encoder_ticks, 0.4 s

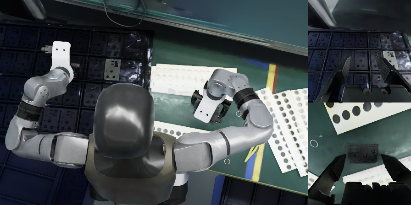R joints -44 -69 54 8 -17 -44 70, 189 -210 18, -21 10 -97, 45 90 0, 82. L joints -18 56 4 -22 -90 62 41, 314 215 99, 71 -3 -70, -4 -100 0, 57. Camera -133 -55 1151, 29 1 -96, 4 -100 0
1549,1261,2667,2140,1860,1543,2843,82,1843,2690,2096,1792,1027,2754,2513,57

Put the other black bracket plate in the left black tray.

1554,1272,2671,2150,1842,1542,2833,82,1843,2690,2096,1792,1027,2754,2513,57
